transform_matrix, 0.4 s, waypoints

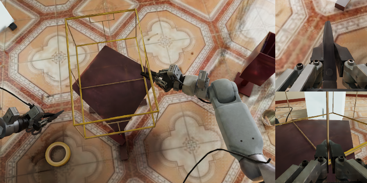R 574 46 319, 21 96 -18, 98 -21 1, 5. L 426 424 86, 49 -48 -73, -69 -72 1, 16. Camera 127 4 1186, 39 6 -92, 14 -99 0
right matrix: 0.030 0.978 0.206 0.574 0.174 -0.208 0.963 0.046 0.984 0.007 -0.177 0.319; gripper: 0.005
left matrix: 0.529 -0.693 0.489 0.426 -0.497 -0.721 -0.484 0.424 0.688 0.013 -0.726 0.086; gripper: 0.016

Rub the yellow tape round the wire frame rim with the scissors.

right matrix: 0.041 0.978 0.206 0.572 0.188 -0.210 0.959 0.044 0.981 -0.001 -0.193 0.311; gripper: 0.000
left matrix: 0.532 -0.674 0.513 0.436 -0.480 -0.739 -0.473 0.429 0.698 0.005 -0.716 0.048; gripper: 0.000
